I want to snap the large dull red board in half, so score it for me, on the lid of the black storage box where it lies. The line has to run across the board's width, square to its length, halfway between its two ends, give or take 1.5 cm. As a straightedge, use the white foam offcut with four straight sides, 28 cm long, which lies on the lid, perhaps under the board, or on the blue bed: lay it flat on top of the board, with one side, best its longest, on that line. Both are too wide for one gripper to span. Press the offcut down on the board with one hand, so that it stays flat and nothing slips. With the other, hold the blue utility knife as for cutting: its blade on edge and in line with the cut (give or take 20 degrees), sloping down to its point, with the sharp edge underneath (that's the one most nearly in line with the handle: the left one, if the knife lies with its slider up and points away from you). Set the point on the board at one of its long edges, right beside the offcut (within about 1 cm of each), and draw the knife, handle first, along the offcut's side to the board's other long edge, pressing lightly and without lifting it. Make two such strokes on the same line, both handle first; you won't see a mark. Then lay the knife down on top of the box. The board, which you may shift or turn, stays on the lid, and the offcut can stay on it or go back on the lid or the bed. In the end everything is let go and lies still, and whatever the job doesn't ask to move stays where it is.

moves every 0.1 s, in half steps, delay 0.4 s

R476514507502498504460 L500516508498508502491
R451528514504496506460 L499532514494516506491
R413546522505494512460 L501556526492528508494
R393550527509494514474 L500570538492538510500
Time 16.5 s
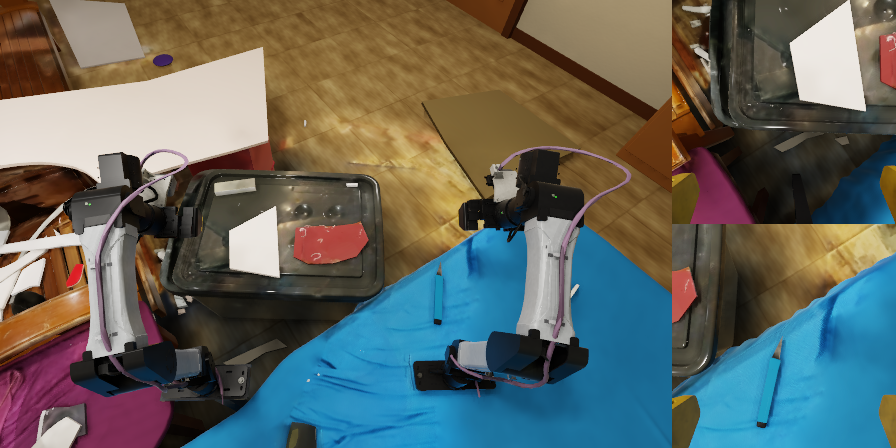C556 R594667362500588548600498503094 L416666354499588547600499503095

R380550534513496519484 L500580548491544512500
R376552542515498521500 L501582554493550512500
R372552548515500523500 L503580556496554510500
R369552552517500525500 L503580556498556510500
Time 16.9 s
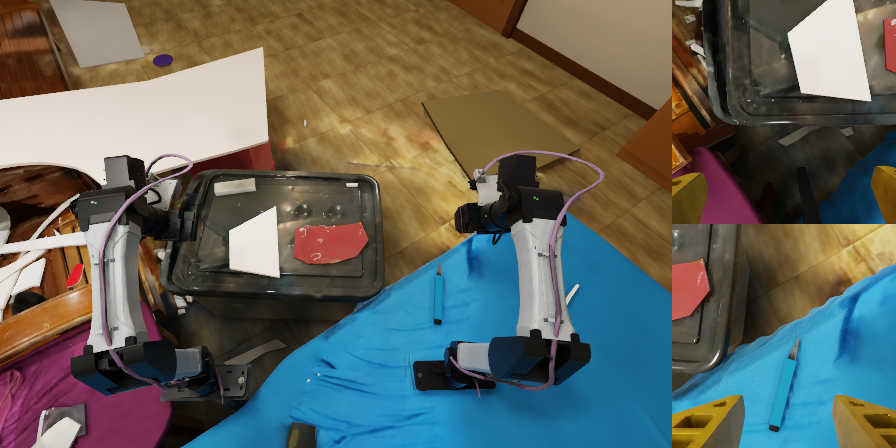C556 R582675364493589546599502510033 L416674355501591541600502494085

R367554556515500527500 L503580556498556508500
R367560560511498527500 L503582556498556508500
R363560559509498526500 L503584556498556506500
R361558557509496528500 L505586554498558504500
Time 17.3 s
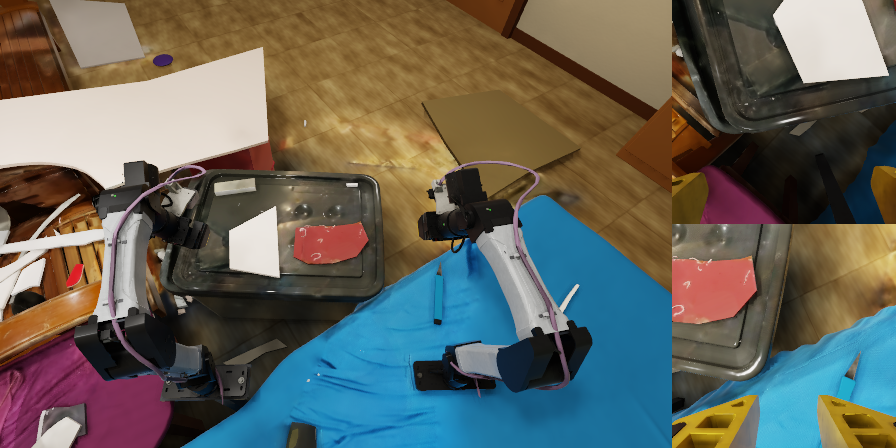C556 R560686367481586547598512518030 L415688361505595532596505471085

R357556555509494530500 L507586552498558502500
R357556553507494530500 L509586553498558500500
R351556551505492530500 L510588551498558498500
R350556547502490532500 L510588549498558498500
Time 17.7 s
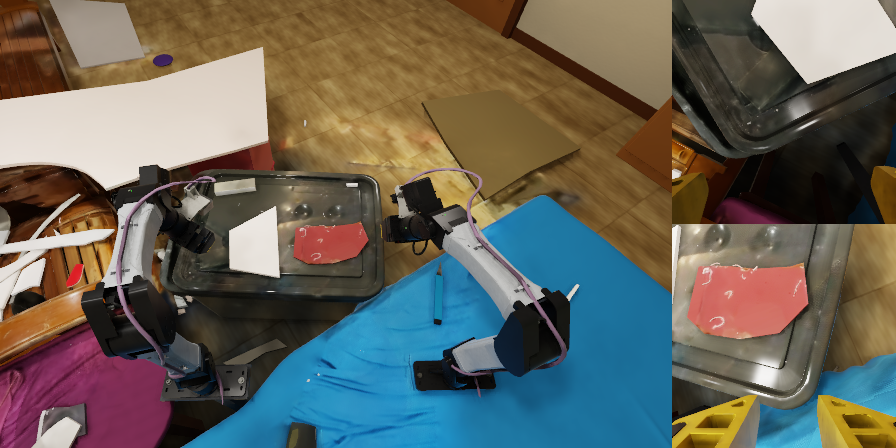C556 R539699373471584546595521522030 L415703368509596525585505448085

R347550549500488532500 L510588547500558496500
R343538554502488534500 L510584549500558496500
R339530556502486536500 L510580551502558494500
R337532550500484534500 L509578555504558492500
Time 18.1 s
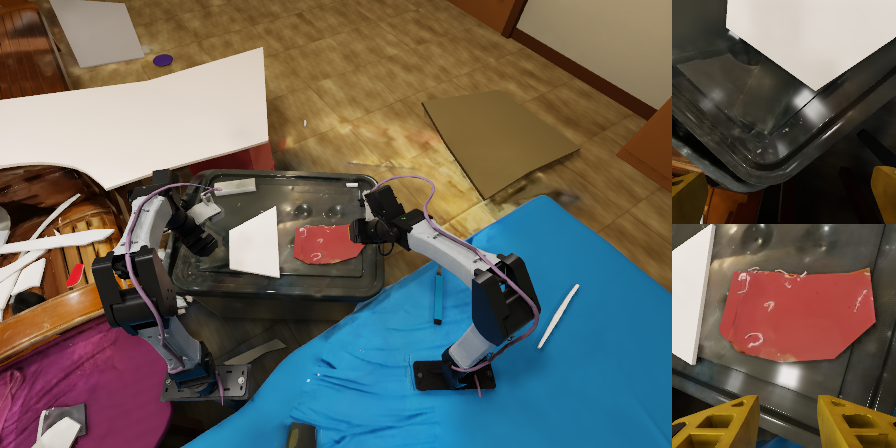C556 R518714379461582542592531526030 L415717375514598517569503427085

R340540544496484532500 L511576555504556490500
R342546540495482530500 L511578553504556490500
R346552535491482530500 L512566545502550490500
R350556531489482527500 L512556535502544490500
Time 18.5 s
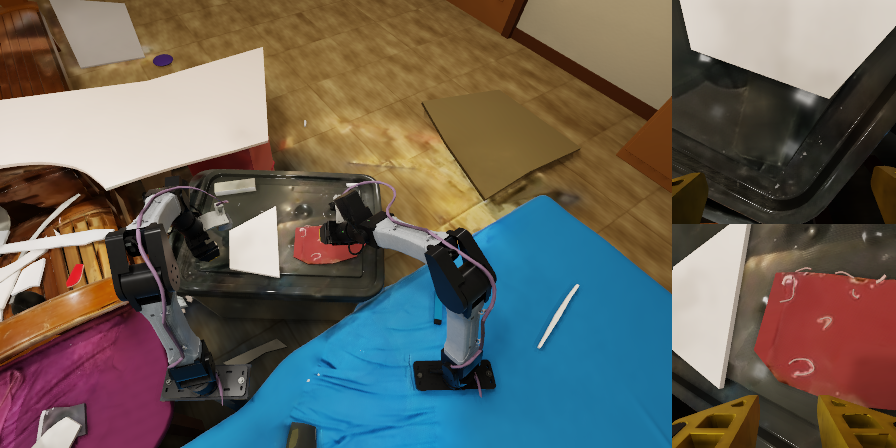C556 R499724385450578537586541530030 L414731379518598509550499414085

R375554522489484521500 L515528521502530490500
R401550513489486517500 L515512511502518490500
R440530501493490512500 L516500503500510492500
R468512494494494508500 L516498503500506492500
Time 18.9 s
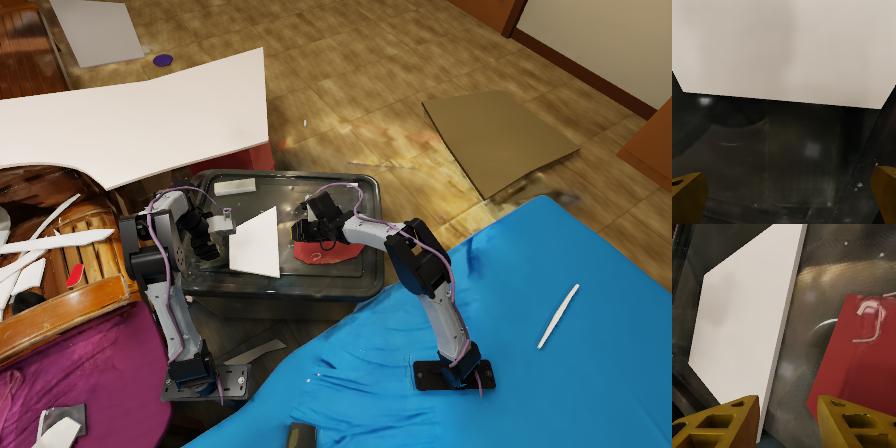C556 R476735392438573530578552534030 L414744387522598505528499404085

R484500493496496506500 L514500503500504492500
R486494495498496504500 L514500503498504492500
R486494497 L514500501498502494500
R486496497 L510502496
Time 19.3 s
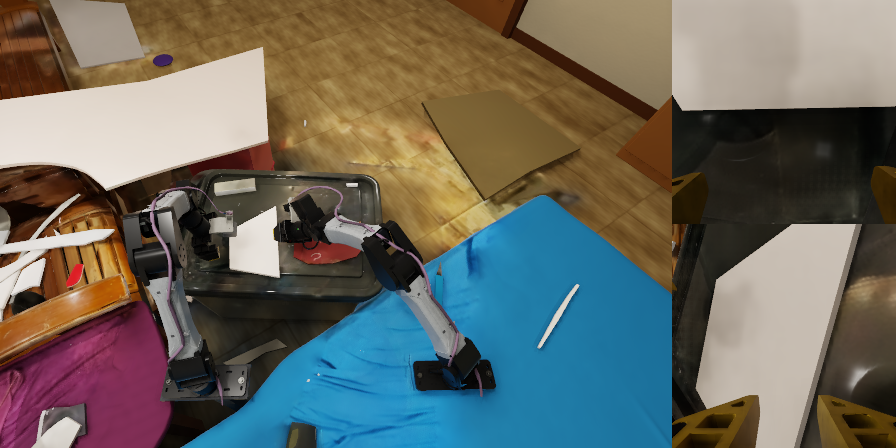C556 R462744395432569524572559536030 L414747388523597504519499402085

R490500496 L508504490
R496510492 L506504490
R498514492 L502504492
R500510494 L500504494
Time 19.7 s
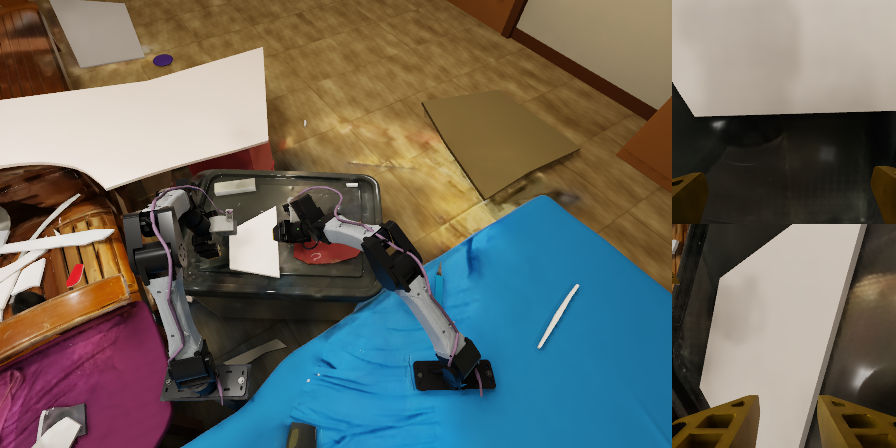C556 R461742395430568523571560536030 L415746390525597505518501402085

R500504498 L500504496
hold
R500496502
R500496502
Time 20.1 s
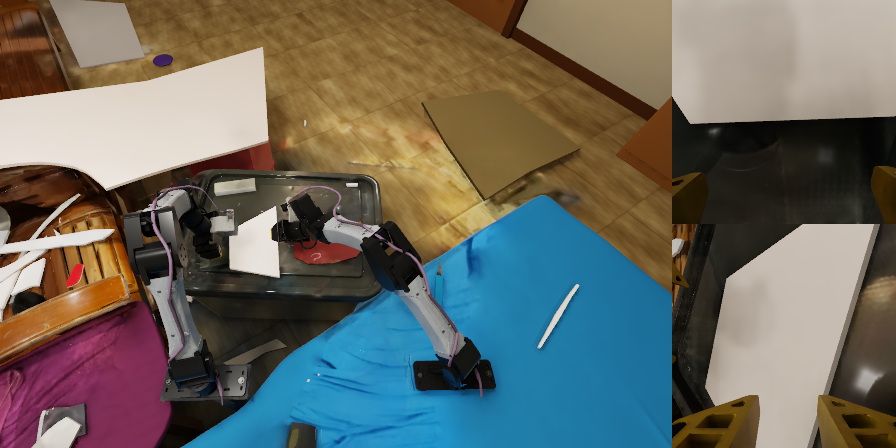C556 R460744394430568522571561536030 L416746389526597504518499402085

hold
hold
R500496502
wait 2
R500514500 L502518496
R500526498 L504530496
R500534498 L504534496
R500540498 L502532504
R500542496 L500524508
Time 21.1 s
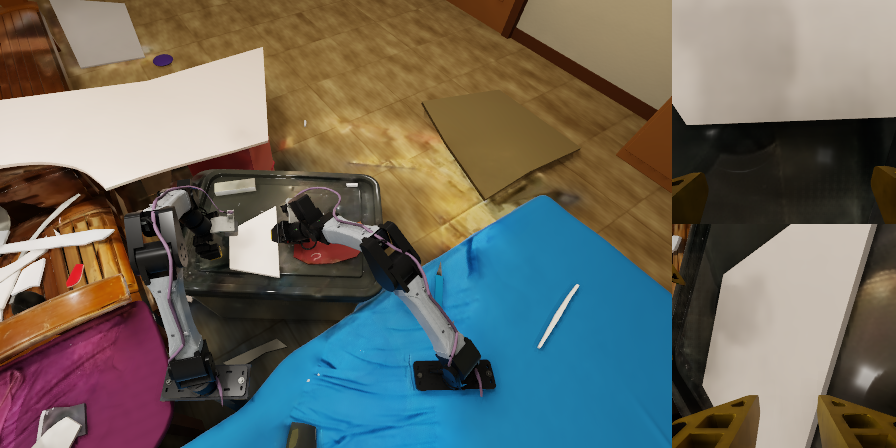C556 R460744394430568521571561536030 L416747389526596503518499402085

R500540496 L497520512506498502500
R500534494 L498518510
R500534496 L498518510
R500534496 L498518510
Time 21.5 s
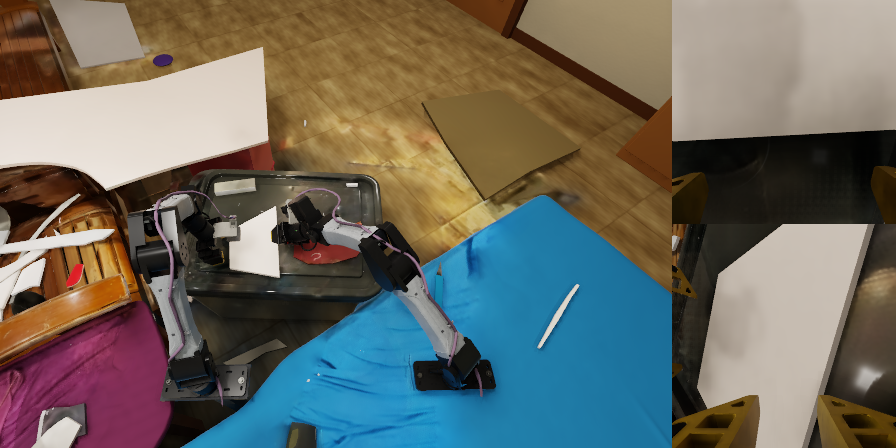C556 R460747395430568521571561536030 L417752387527596501517496402085

R502536496 L500520508
R502532494 L498514508
R502524494 L498508508
R502518496 L498502510
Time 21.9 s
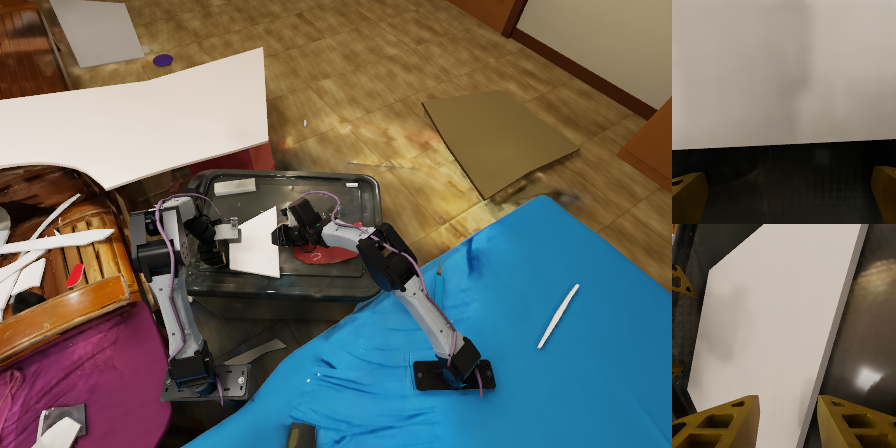C556 R460749394430568522570561537030 L417755387526596502517497402085

R504518496 L496500508
R504518496 L498500508
R504518496 L498500508
R504516496 L498500506
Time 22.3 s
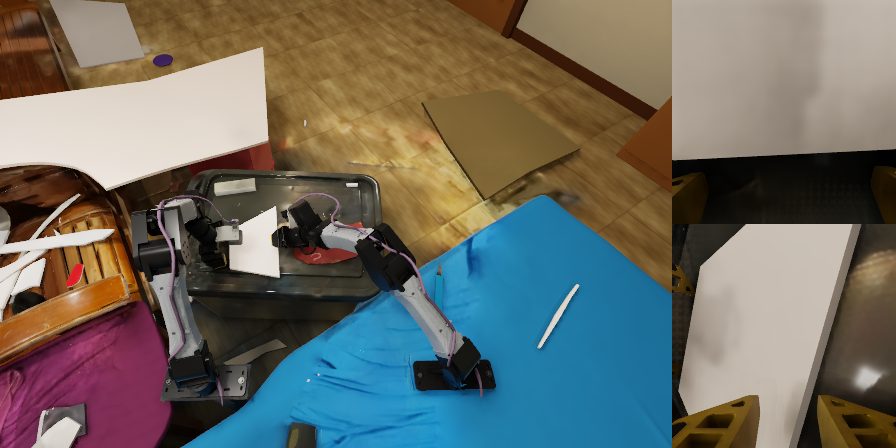C556 R460751394430568521570561536030 L417757387526596502517497402085

R502510498 L498500504
R502506498
R504504498
R504504500
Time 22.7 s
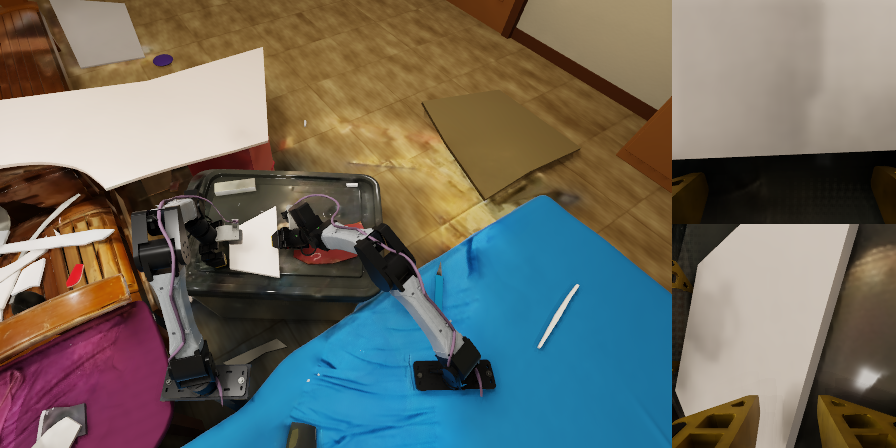C556 R460753394430568522570561537030 L417757388526596503518498402085

R504504500
R504504500
R504504500
R504504500
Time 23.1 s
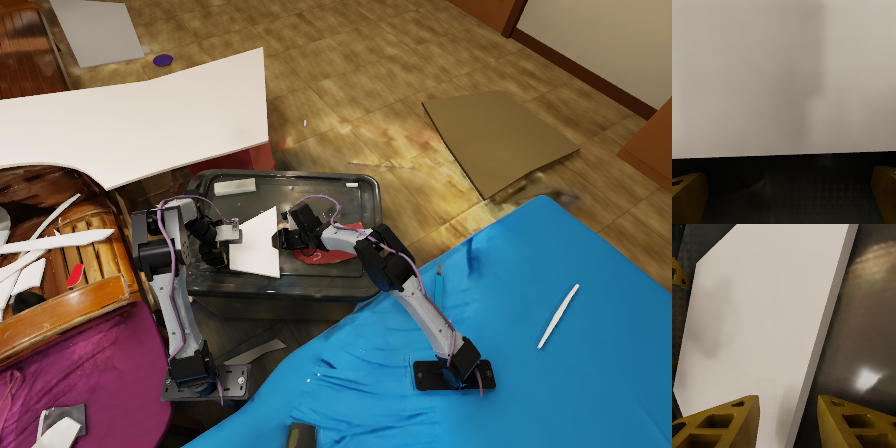C556 R460753394429567522570561537030 L417757388526597504518499402085

R504504498
R504504498
R504504498
R502504498
R502502498
R502502498
hold
R502502498
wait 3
R494502496 L508500500
R484504493 L518500501500502498500
R461488480502494508500 L540500502500504490500
R438472467503486516500 L560500503501506482500
R426460460505480522500 L564496503501506476500
R422450458507478526500 L564494503501506474500
R422436460507478526500 L564482503503506474500
R422422462507478526500 L562470505503506474500
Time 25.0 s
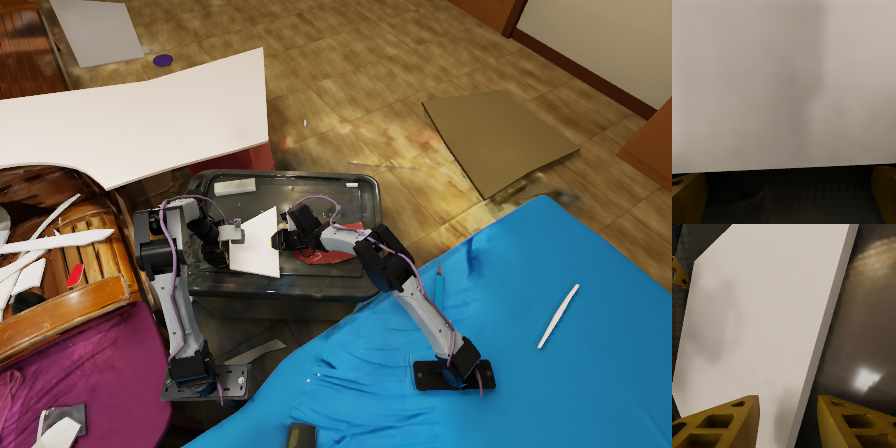C556 R458753392430568522570561537030 L421757388526596503516498401085

R422394462509478528500 L560442511507506474500
R420368464511478529500 L559416517509506476500
R420342466511478531500 L559392517511506477500
R420316466513478531500 L559372517511506477500
R445318477516478533500 L575388516511506477500
R469324488520480535500 L591412514511506475500
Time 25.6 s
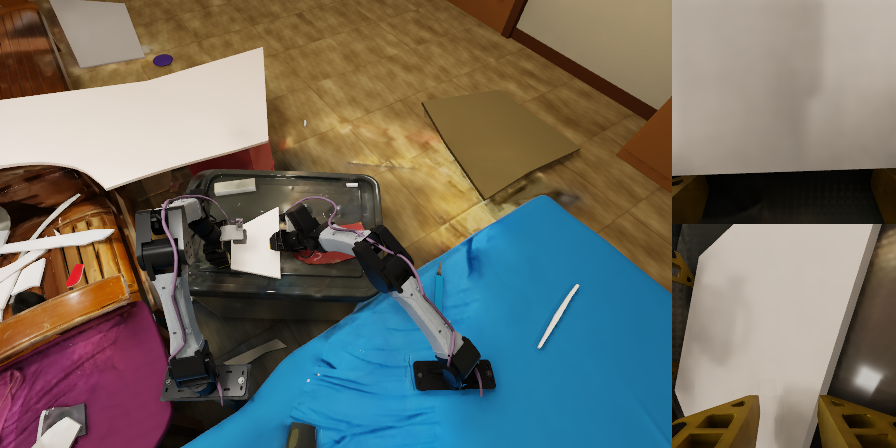C556 R458753392431569521571560536030 L421756388527596502516497401085

R498338492520480537500 L617436518513506475500
R518354495520480535500 L639444525515506475500
R532366500522480537500 L653446527517504477500
R538370506524480537500 L659448530517502477500
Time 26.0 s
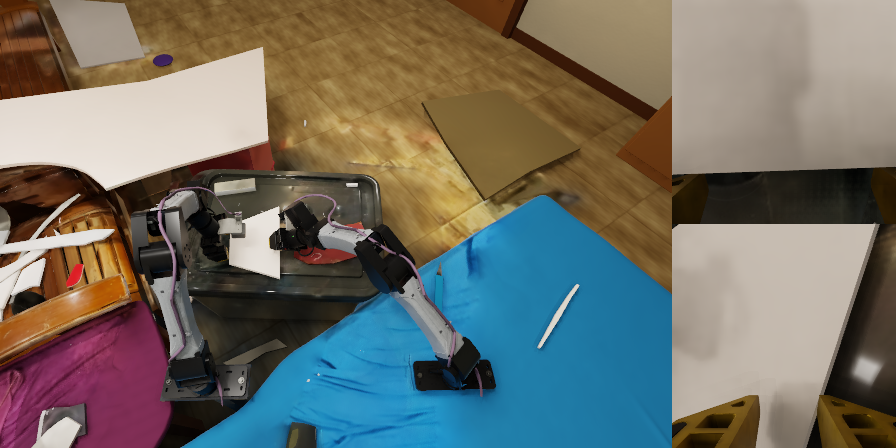C556 R460748391433571519573559534030 L423745387527596501515497401085

R542372508526478539500 L661456532517500477500
R541372512528478539500 L658462538515500477500
R533380512530476540500 L650472535515500477500
R527390513530476538500 L642482537513500479500
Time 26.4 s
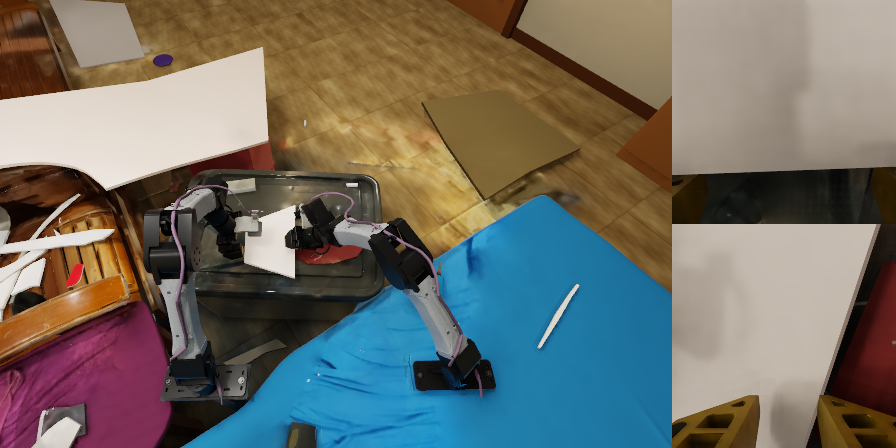C556 R474747390435574518575559531030 L437744388527596500511497401085

R509398512530476538500 L626492536513498479500
R496406510530476536500 L613498533511500479500
R468398508530476536500 L583492532511498479500
R447390509532474536500 L562482535513500481500
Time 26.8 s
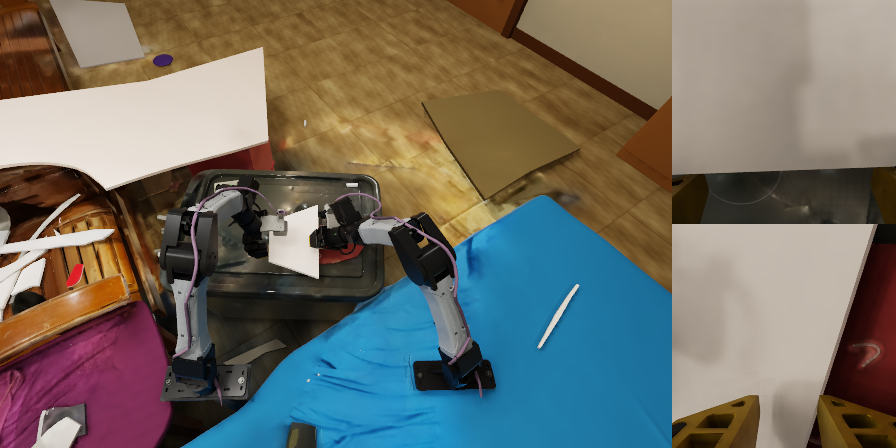C556 R493747390435574519575559529030 L456743389528596501509498400085

R433382513532474538500 L550474536515500481500
R431380511530476538500 L548472536515500481500
R431382509528476537500 L546474536515502481500
R431382509528476535500 L546474536515502481500
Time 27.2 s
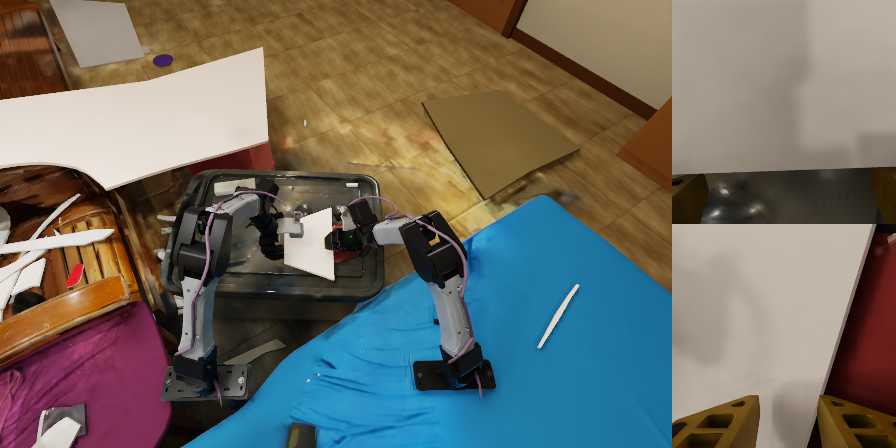C556 R503750390435574519576559528030 L466746388528596500510497401085

R432382507526476535500 L546474536515502481500
R431382509526476535500 L548474536515504481500
R417410512524476535500 L532504536513502481500
R403438513522476533500 L516534537513502481500
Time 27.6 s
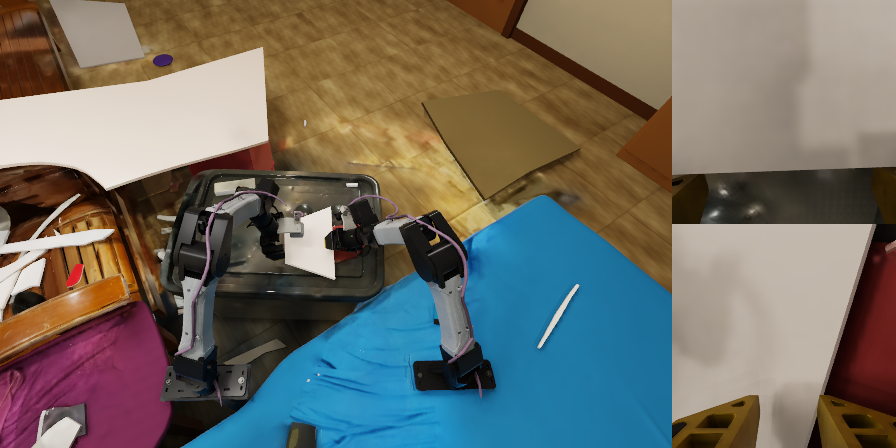C556 R503749391435573520575559529030 L466746389528596500511497401085

R403450513522476533500 L518542537513502481500
R410462508520476533500 L524540533513504481500
R420458498519478531500 L537518530515506481500
R426448500519478531500 L542502532517508479500
R444458503515484525500 L531492528513504485500
R460470506511488519500 L519494521510502490500
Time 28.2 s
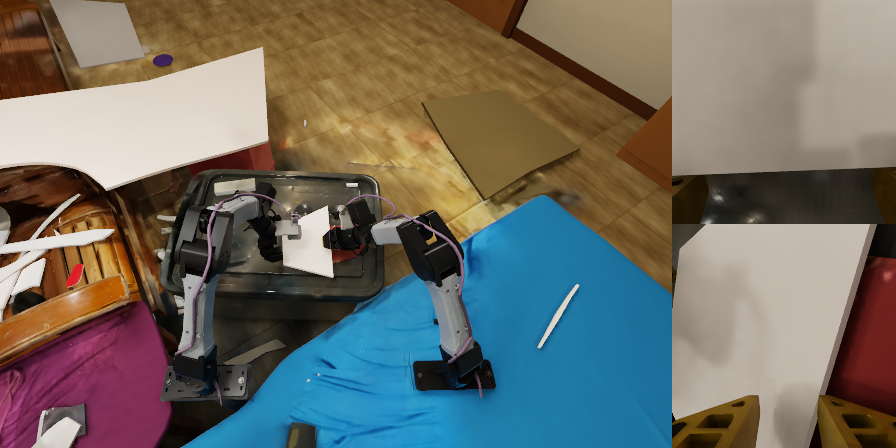C556 R500751392434572521574559531030 L463753389528596500513496401085

R476480509509492514500 L507496516508502496500
R489488513508498510500 L495496512506500500500
R499492514506498508500 L486498509504500502500
R511496515506500506500 L478496505504498502500
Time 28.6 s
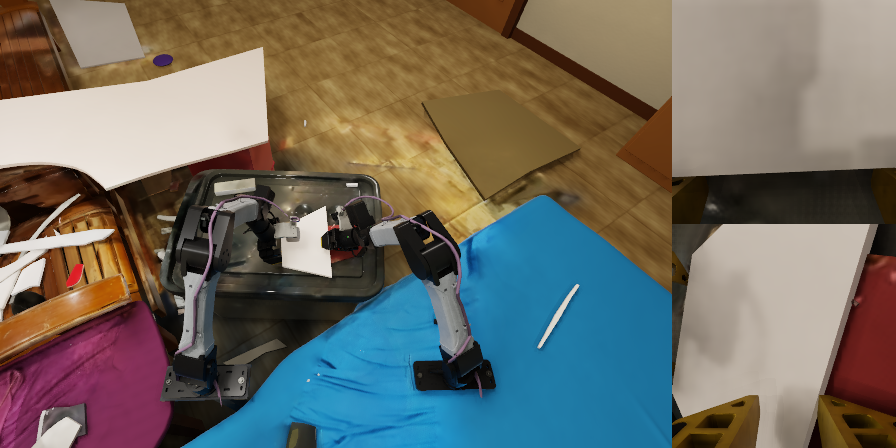C556 R499752393433571522573560533030 L462755390528596500514496401085

R521494513506498506500 L472496503
R533492514506498504500 L468492500
R531492514 L472486509
R527494513 L477484511
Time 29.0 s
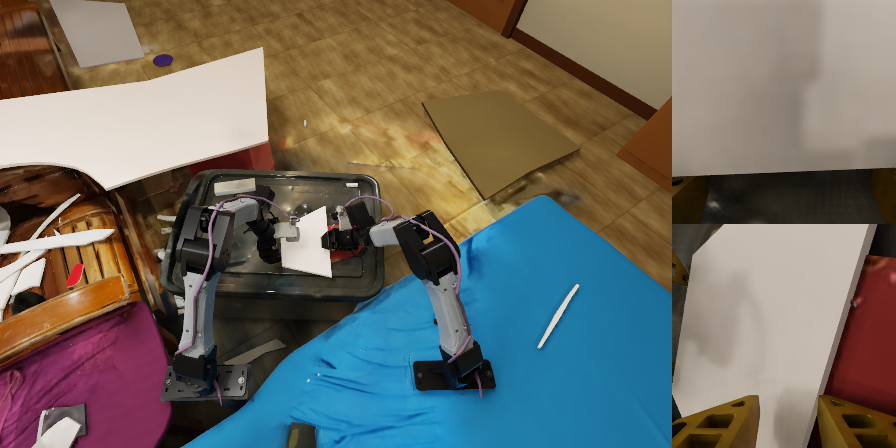C556 R499752393432570522573560533030 L461755390527596500514497401085

R520494509 L482484509
R518494509 L486484509
R518494509 L488484509
R518494509 L488484509
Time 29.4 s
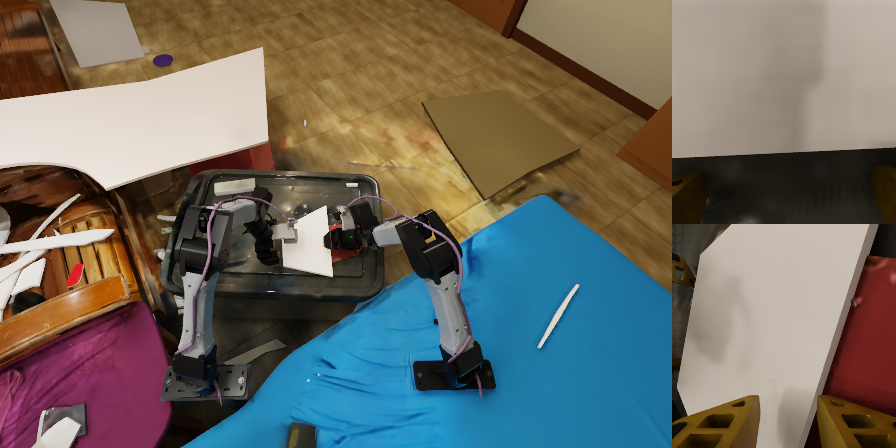C556 R501752394429568521570562535030 L459756389527596500514496401085

R516494509 L488484509
R514494509 L492484510
R514494509 L498486508
R512494509 L506486506
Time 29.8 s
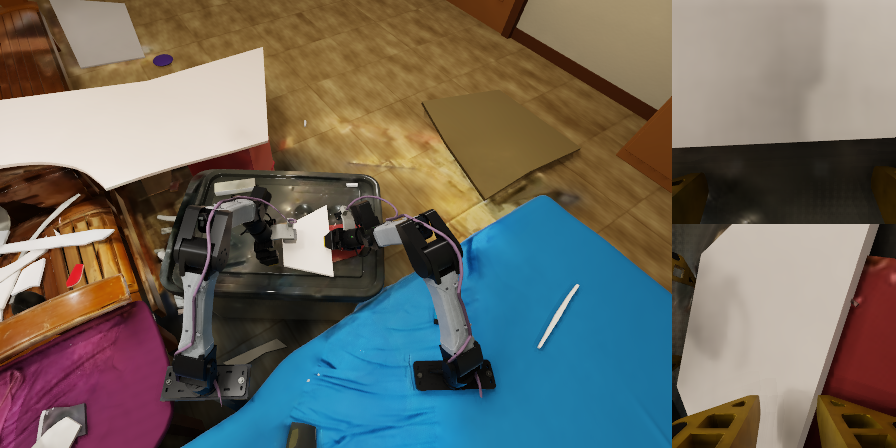C556 R501752394429567521570562536030 L459757389527596500514496401085

R510494506 L506490504
R508494506 L506496502
R504494504 L506500500
R500494504 L504500500
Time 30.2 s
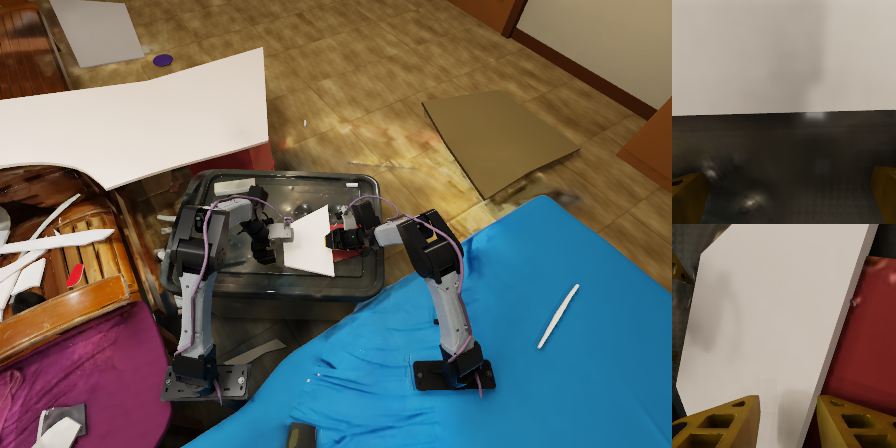C556 R502752394430568522570562536029 L457755390526597502515498401085

R498494502
R496494502
R496494502
R496494502
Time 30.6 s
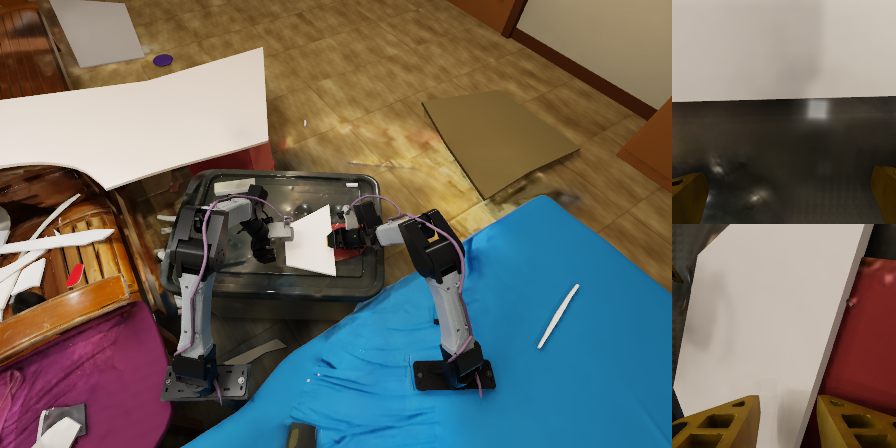C556 R504752395430568523571561535029 L457755390526597502515498401085

R494492502
R496494502
R496494502
R496494502
R496494502
R496494502
R496494502
R498480502 L500486500
R500468502 L498472500
R502444502 L498450500
R500424504 L496430502
R500410506504498506500 L496416502
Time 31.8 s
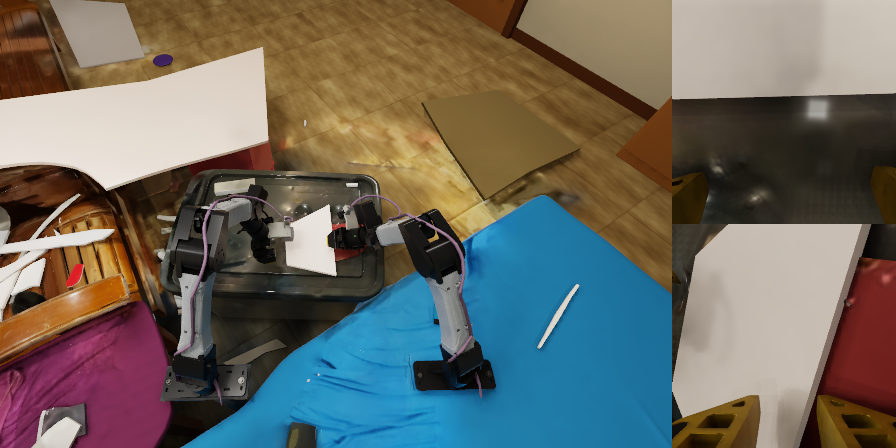C556 R504752395431569523572560535029 L457755390526597502515498401085

R498408508504498506500 L494414500
R512432495504502502515 L500440496492484502495
R525452483504506498515 L506466492484468503495
R548468464504512492508 L516488493476444503500
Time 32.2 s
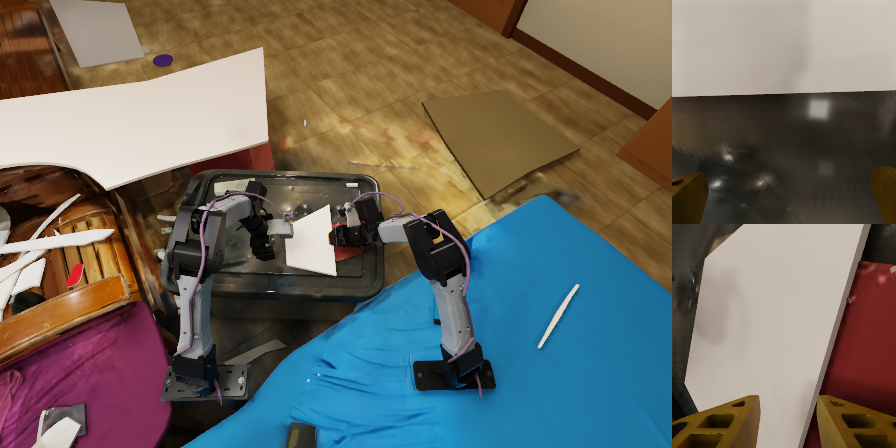C556 R506745394433570523573559533029 L457747391526596504514500401085

R566482451501516486500 L522498495472426505500
R579484448501520482500 L532504500470412509500
R583480450503524482500 L536514500465404510500
R587480448505524480500 L532526498463398512500
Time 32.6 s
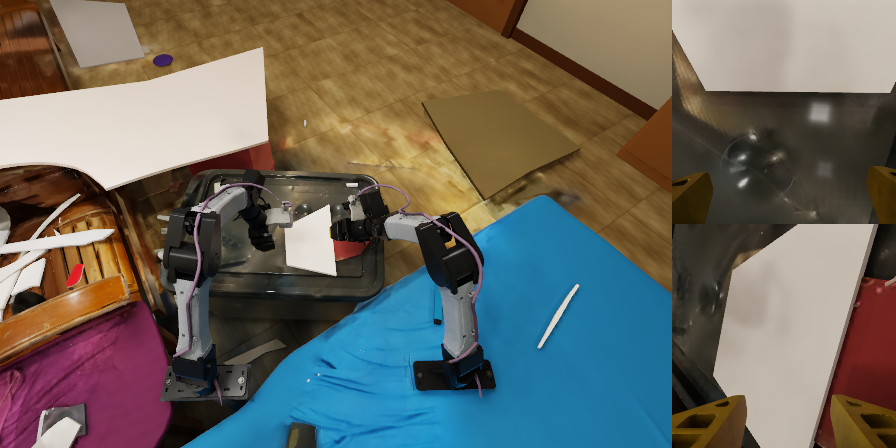C556 R509737392434571525575558532044 L457739393527596505521499402080

R589482446503526480500 L526532495463392512500
R589486446503526478500 L524532495463390514500
R591488446501526478500 L524530499467388514500
R591490444499524478500 L526528501469388517500
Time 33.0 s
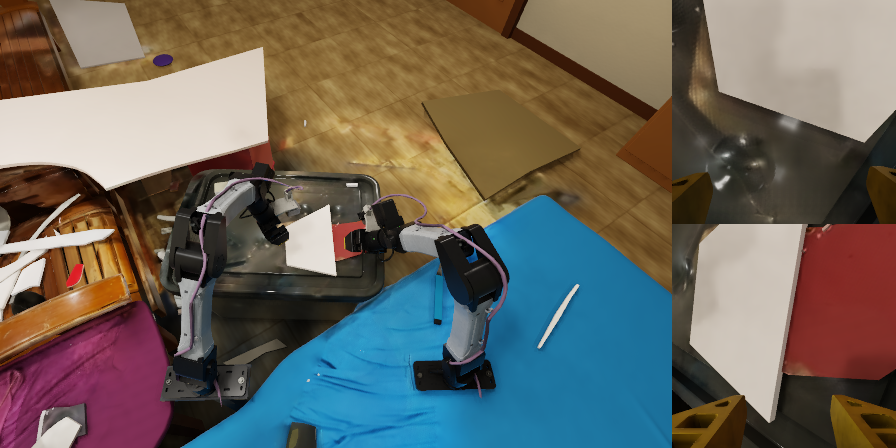C556 R524735380447578531584548523044 L465734394525597505560488421080

R593490442497524478500 L526530499471388517500
R593494438497524476500 L524532499473388519500
R593496434495524476500 L524534499473388519500
R595500433493524476500 L522534497475388519500
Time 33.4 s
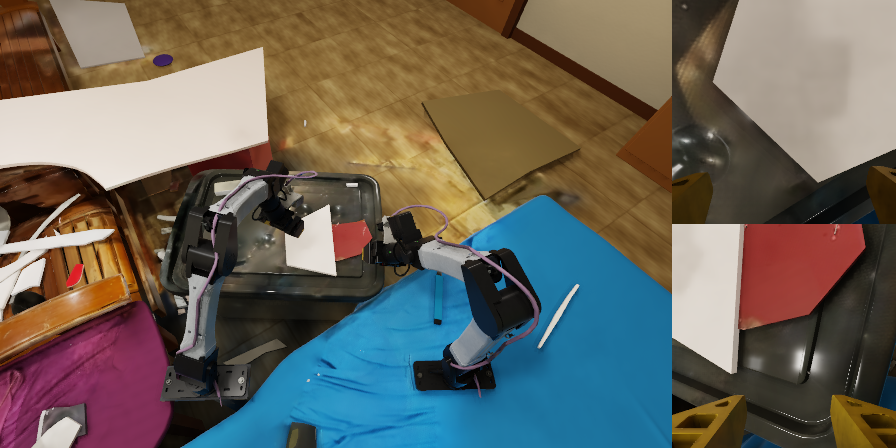C556 R539732370461584538592537513044 L471735396521598503590482461080

R595500433491524476500 L520534499477388519500
R597502431491524474500 L518534495479388521500
R596502429489522473500 L520534497481386521500
R598504427489520471500 L520534495483386521500
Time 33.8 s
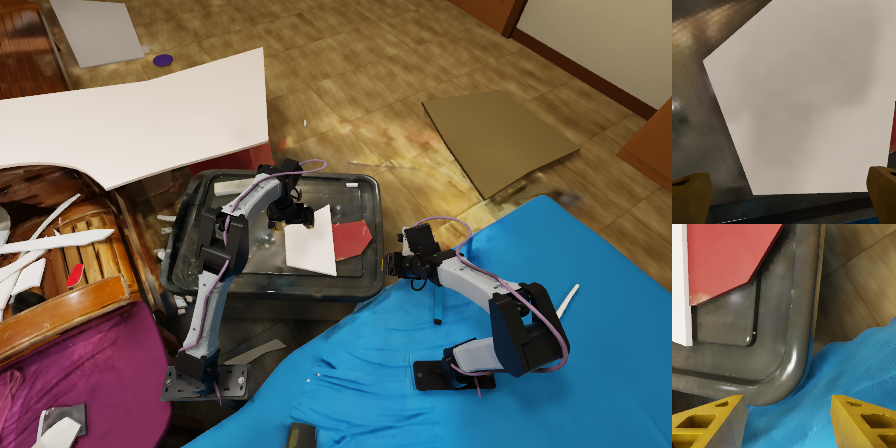C556 R554730360475587542597526502044 L478735398517599503598483511080

R598504425487518471500 L518536495483386521500
R583504432487514475500 L508548492483400521500
R569504441487510479500 L500562490485412521500
R538506462489504485500 L487562483485440521500
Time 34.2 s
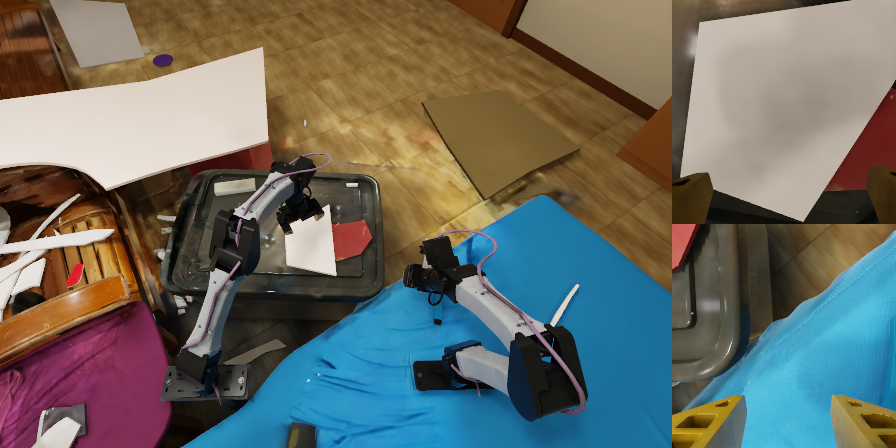C556 R569728350492590542598514489044 L485735400513599504580487559080

R517510477490500492500 L481552483487462519500
R504508490494498496500 L481538487491480518500
R500506496 L480530491495488516500
R498504500 L482532491495492516500
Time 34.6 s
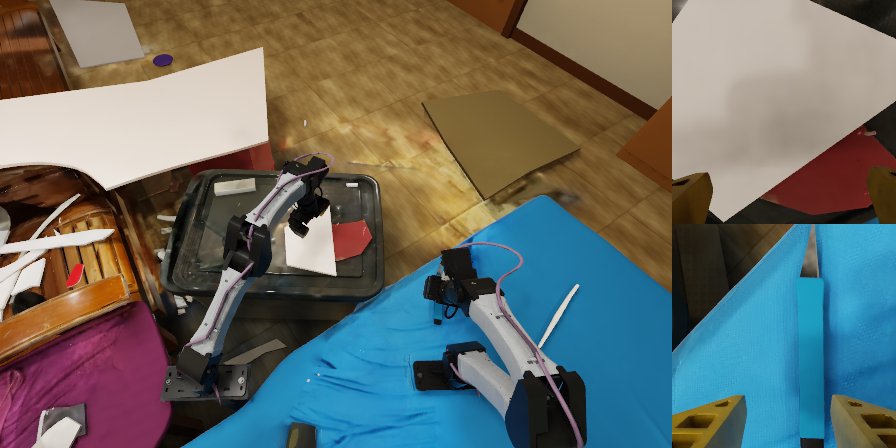C556 R582728341506592540598503480044 L489738401509600504550492586080

R496504502 L482532491493494516500
R498502502 L485532489493496514500
R498502504 L488526489494498510500
R498502504 L492512492496500506500
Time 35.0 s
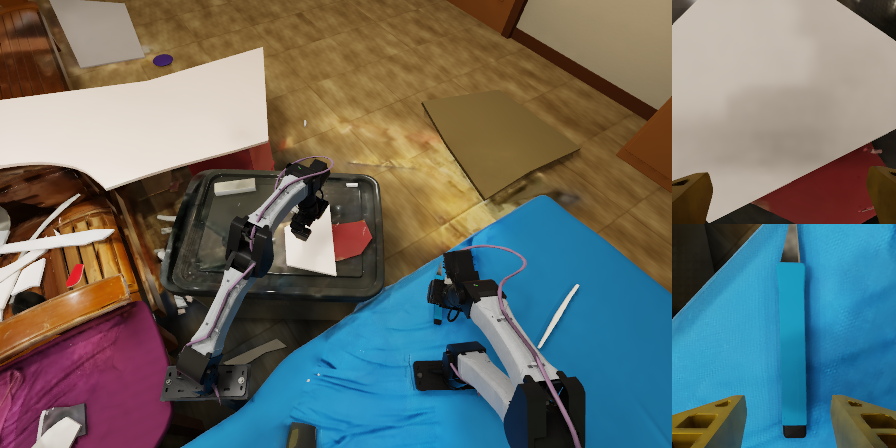C556 R582728340508592537598500480044 L489738401506600503543494590080

R498500504 L496502496
R498498506
R498498504
R498498504
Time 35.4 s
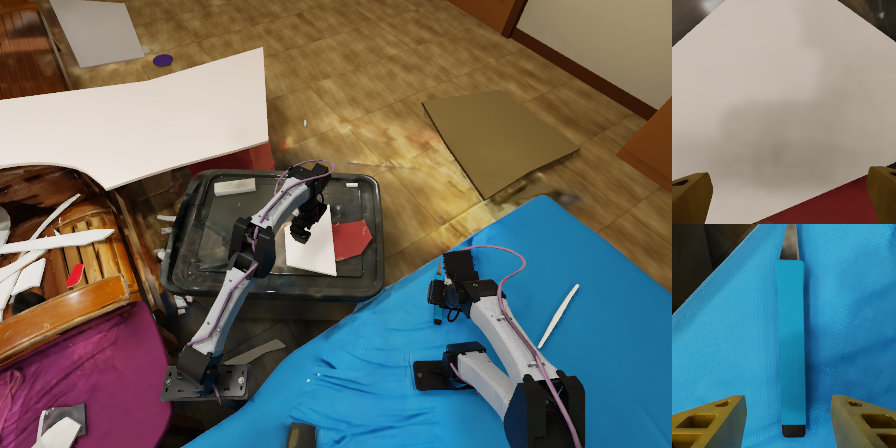C556 R582729339508593537598500480044 L487742400501600501542498591080

hold
hold
hold
hold
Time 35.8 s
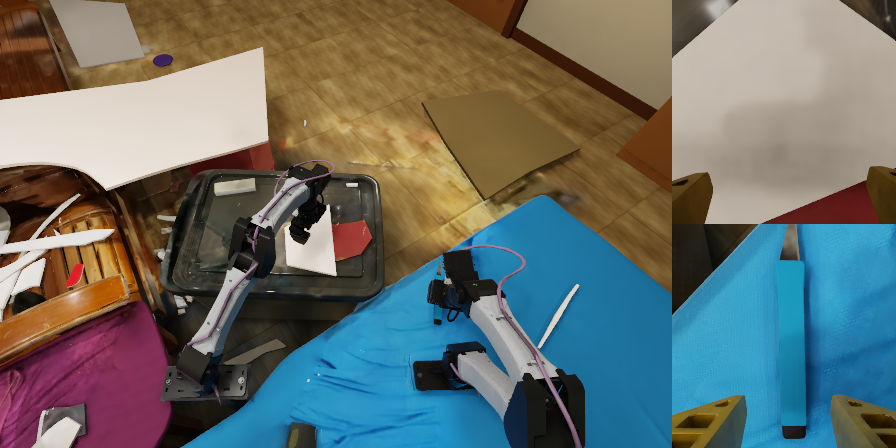C556 R582729340508593537598500480044 L487742400500600500542500591080

L502498502
L502498502
R504524502
R508548506
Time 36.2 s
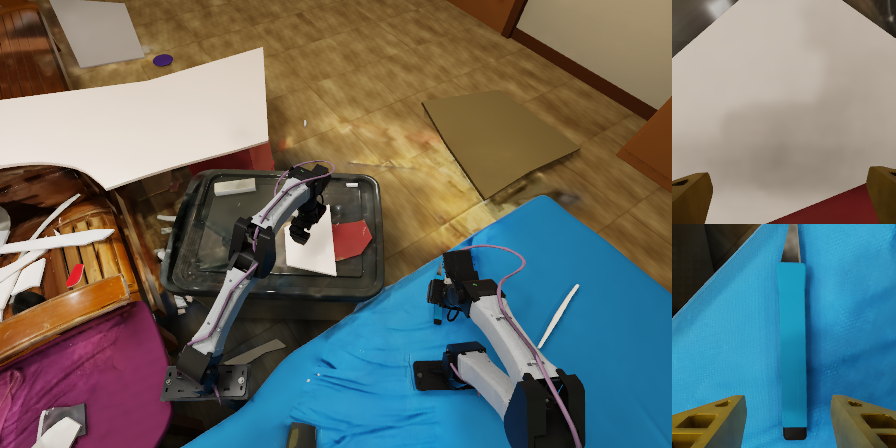C556 R582729340507593537598500480044 L487743400500600500542500591080

R508546504
R508544508
R507534516
R507534518506500502500
R505528516
R503522516506500502500
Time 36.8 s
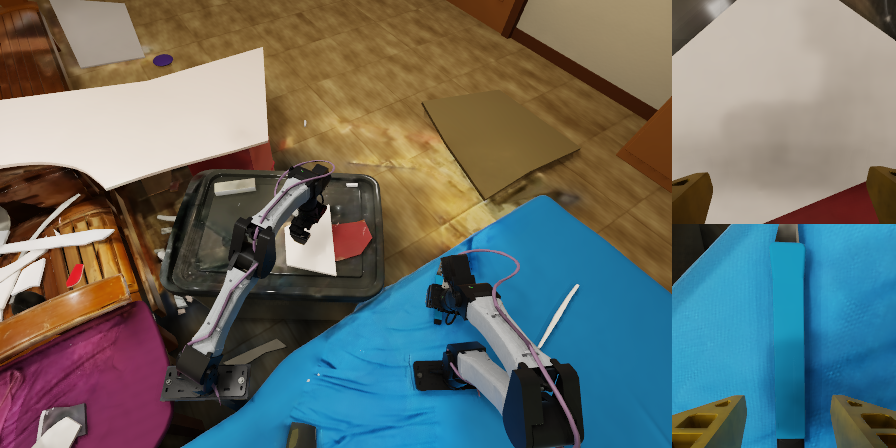C556 R583736339508594534598499481044 L487742400500600500542500591080

R501518516506500502500
R501518512
R502514510
R504514508
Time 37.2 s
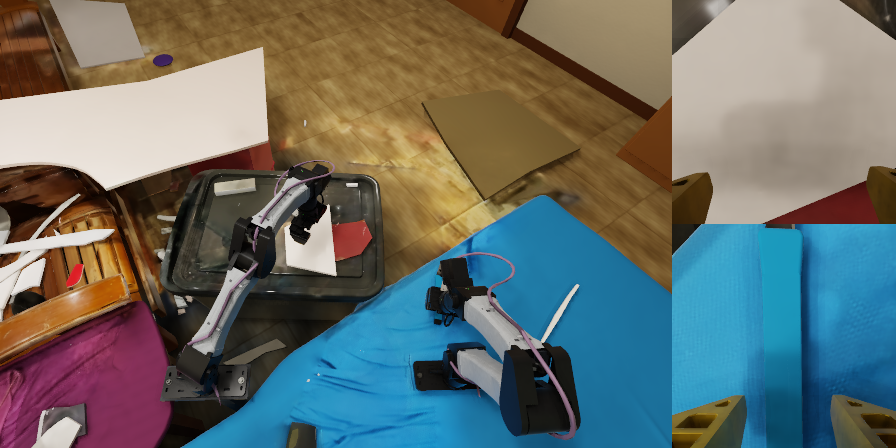C556 R584742340508593535598498481044 L487742400500600500542500591080

R504514508
R504518504
R502514504
R502508504
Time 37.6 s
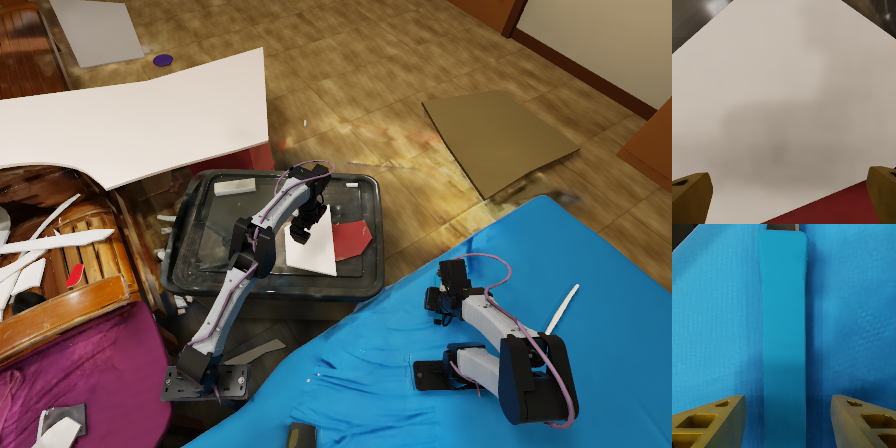C556 R584744341508593536598499481044 L487742400501600500542500591080

R502502504
hold
hold
R502504498
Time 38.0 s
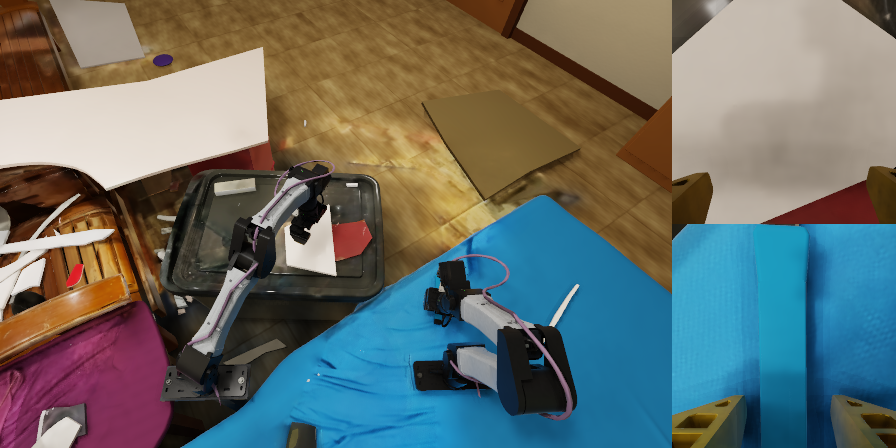C556 R584746342508593536598499481044 L487742400501600500542500591080

R500504498
hold
hold
hold
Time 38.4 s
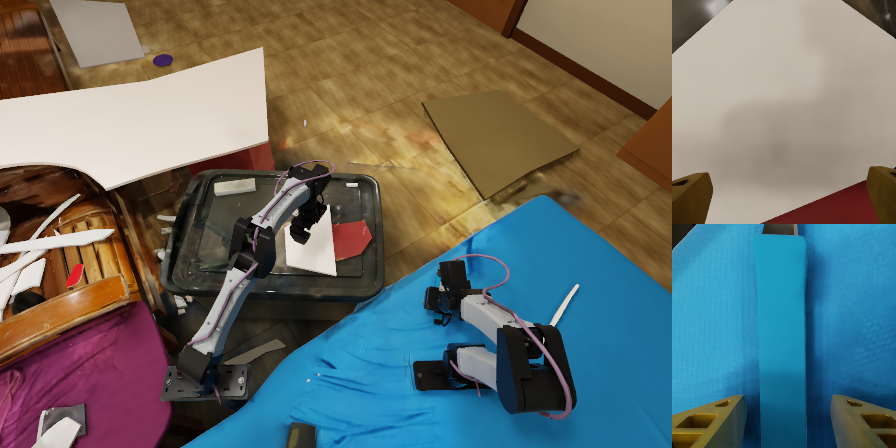C556 R585746342508593537598499481044 L487742400501600500542500591080

hold
R500500498500500500460
R500500498500500500460
R500502496498500500476
R500502496498500500479
